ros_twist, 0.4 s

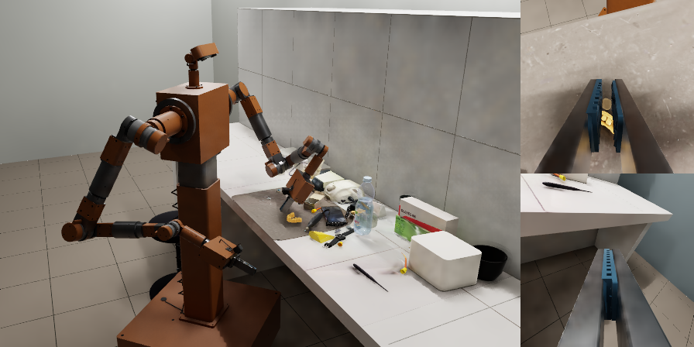R 380 -398 45, 93 -2 -37, 9 -95 29, 0. L 341 83 47, -48 -26 -84, -47 88 0, 7. Camera 851 -1619 849, -32 88 -34, 94 34 0

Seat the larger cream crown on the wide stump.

right_twist: {linear: {x: 0.000, y: 0.000, z: 0.000}, angular: {x: 0.00, y: 0.00, z: 0.00}}
right_gripper: {position: 0.000}
left_twist: {linear: {x: 0.095, y: -0.023, z: -0.005}, angular: {x: -0.02, y: 0.07, z: -0.26}}
left_gripper: {position: 0.001}
